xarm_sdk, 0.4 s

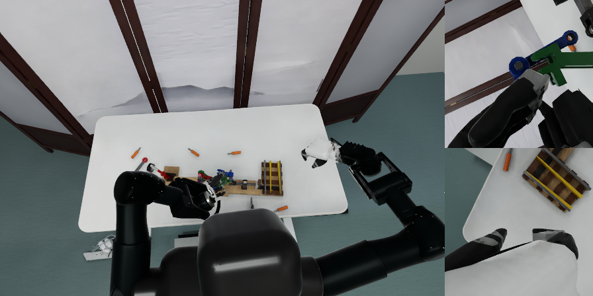R 392 -348 219, -18 11 -98, 85 52 -10, 32, tips -18 138 186, -13 183 189, -25 143 149, -46 148 144, -68 151 138. L 398 -14 168, 87 -49 -9, 13 40 -91, 13, tips 45 123 189, 46 178 195, 49 130 149, 69 135 140, 89 138 130. Camera -7 12 1143, 47 -3 -88, -7 -100 0
right.set_servo_cartesian([392.4, -347.9, 219.2, -174.0, -10.8, 120.6])
right.set_gripper_position(286)
right.move_thumb(-18.1, 138.0, 186.2)
right.move_index(-13.4, 182.9, 188.7)
right.move_middle(-25.0, 142.7, 149.4)
right.move_ring(-46.4, 147.6, 143.6)
right.move_little(-67.7, 150.8, 138.2)
left.set_servo_cartesian([398.1, -13.6, 168.3, -95.6, 24.2, -121.9])
left.set_gripper_position(117)
left.move_thumb(44.6, 123.2, 188.7)
left.move_index(45.5, 178.4, 194.6)
left.move_middle(49.4, 130.4, 148.5)
left.move_ring(69.4, 134.5, 140.3)
left.move_little(89.4, 138.0, 129.5)

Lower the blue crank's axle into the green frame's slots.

right.set_servo_cartesian([392.3, -347.7, 219.1, -174.0, -10.9, 120.5])
right.set_gripper_position(348)
right.move_thumb(-18.1, 138.1, 186.2)
right.move_index(-13.4, 182.3, 188.7)
right.move_middle(-25.0, 142.7, 149.3)
left.set_servo_cartesian([399.5, -6.6, 168.2, -95.6, 24.2, -120.9])
left.set_gripper_position(0)
left.move_thumb(44.6, 122.9, 188.7)
left.move_index(45.5, 178.5, 194.6)
